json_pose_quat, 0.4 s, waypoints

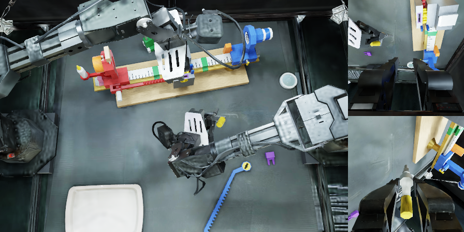R 41 -102 88, 67 -45 -60, 70 11 70, 20. L 127 -20 278, 3 -39 -92, 100 6 1, 20. Camera -171 13 885, 27 -1 -96, -3 -100 0
{"right": {"position": [0.041, -0.102, 0.088], "rotation": [0.436, 0.659, 0.604, 0.106], "gripper": 0.020}, "left": {"position": [0.127, -0.020, 0.278], "rotation": [0.146, 0.674, 0.712, -0.133], "gripper": 0.020}}

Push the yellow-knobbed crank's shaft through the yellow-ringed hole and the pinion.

{"right": {"position": [0.057, -0.098, 0.088], "rotation": [0.454, 0.686, 0.516, 0.239], "gripper": 0.000}, "left": {"position": [0.127, -0.020, 0.277]}}
